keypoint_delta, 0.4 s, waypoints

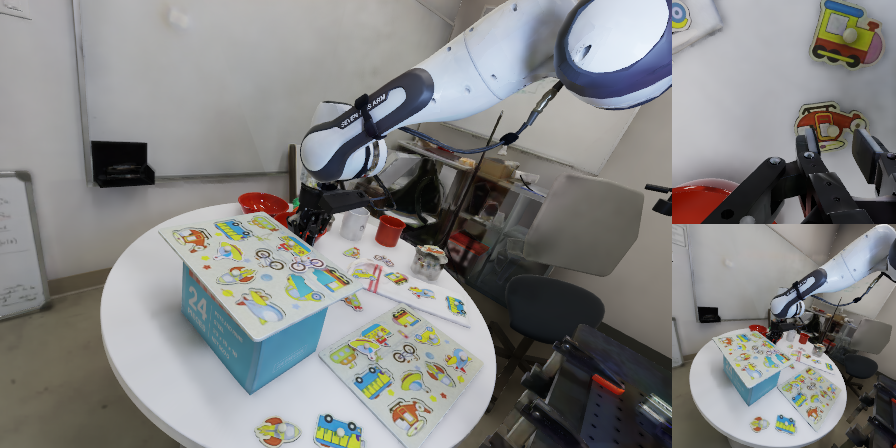R 17 400 697, 0 100 -1, -68 0 -73, 31. Camera 485, 10 42 90, 97 -24 0

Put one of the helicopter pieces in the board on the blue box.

R476566503498499496503500504
